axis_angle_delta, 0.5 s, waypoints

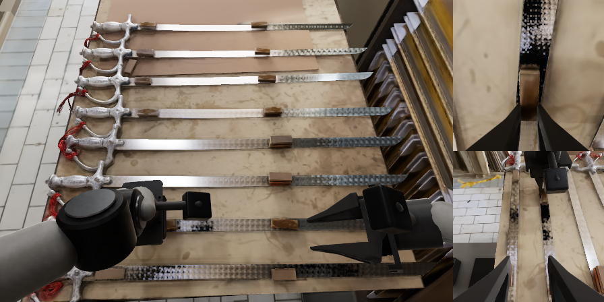R 389 -160 152, 0 87 -50, 100 0 -1, 35. L 430 99 21, 0 0 -100, -100 -10 0, 14. Camera 313 -33 552, 45 0 -89, 0 -100 0

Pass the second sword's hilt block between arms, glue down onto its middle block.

right position: 0.0 0.3 0.1; rotation: 1.00 -0.04 0.04 1.2; gripper: 3.6
left position: -0.4 -0.7 3.0; rotation: -0.99 0.00 -0.11 5.5; gripper: 0.8
